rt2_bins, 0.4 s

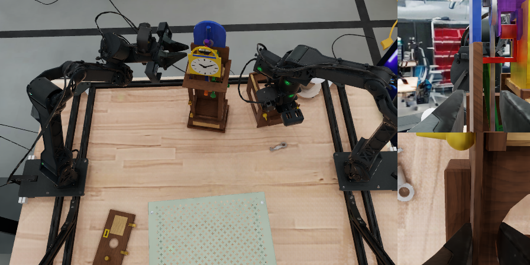R 185 -228 127, 0 0 -100, 98 20 0, 13. L 280 62 306, -19 -95 24, -98 19 0, 20. Camera -287 1 1009, 41 3 -91, -1 -100 -4

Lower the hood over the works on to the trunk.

0 126 127 136 128 128 128 255 128 128 128 128 128 128 189
